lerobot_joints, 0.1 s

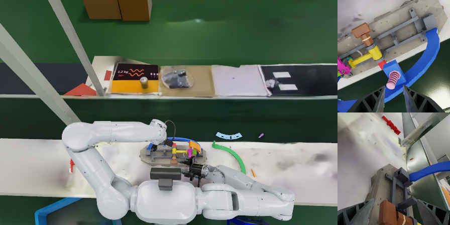R joints -86 -13 31 -120 -14 -23 -4, 241 -52 137, 30 90 -31, 70 1 71, 44. L joints -45 -59 33 -125 5 -29 -52, 331 37 292, 24 -10 -97, 45 90 2, 19. Camera -124 -32 1317, 53 4 -85, 3 -100 -2
{"right_j1.pos": -85.9, "right_j2.pos": -13.3, "right_j3.pos": 30.6, "right_j4.pos": -120.1, "right_j5.pos": -14.4, "right_j6.pos": -23.2, "right_j7.pos": -4.1, "right_grip.pos": 54, "left_j1.pos": -45.4, "left_j2.pos": -58.6, "left_j3.pos": 33.4, "left_j4.pos": -125.2, "left_j5.pos": 4.6, "left_j6.pos": -28.5, "left_j7.pos": -52.0, "left_grip.pos": 23}

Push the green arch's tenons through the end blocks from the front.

{"right_j1.pos": -85.1, "right_j2.pos": -13.1, "right_j3.pos": 30.6, "right_j4.pos": -118.2, "right_j5.pos": -16.8, "right_j6.pos": -25.4, "right_j7.pos": -2.3, "right_grip.pos": 55, "left_j1.pos": -45.4, "left_j2.pos": -58.6, "left_j3.pos": 33.4, "left_j4.pos": -125.2, "left_j5.pos": 4.6, "left_j6.pos": -28.5, "left_j7.pos": -52.0, "left_grip.pos": 23}
